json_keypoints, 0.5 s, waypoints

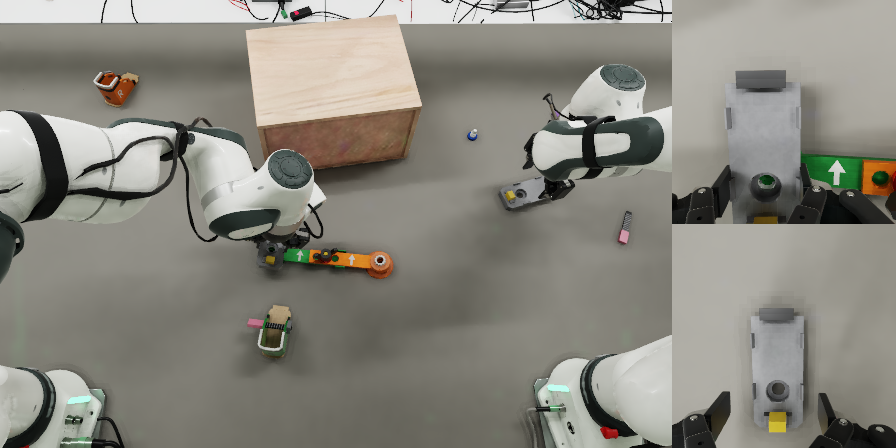R 452 -486 69, 0 0 -100, -97 -26 0, 76. L 319 107 43, 2 18 -98, -12 -98 -18, 57. Camera -60 -3 1028, 40 -3 -92, -3 -100 2
{"right": {"points": [452.3, -486.3, 189.2, 498.5, -473.2, 69.1, 405.6, -498.4, 69.2]}, "left": {"points": [316.1, 85.3, 161.0, 314.5, 69.0, 36.0, 323.7, 144.2, 49.8]}}

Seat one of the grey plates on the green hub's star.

{"right": {"points": [452.4, -486.7, 189.1, 498.8, -473.5, 69.1, 405.8, -498.6, 69.0]}, "left": {"points": [315.2, 83.8, 177.1, 316.1, 86.8, 55.7, 320.5, 122.9, 62.3]}}
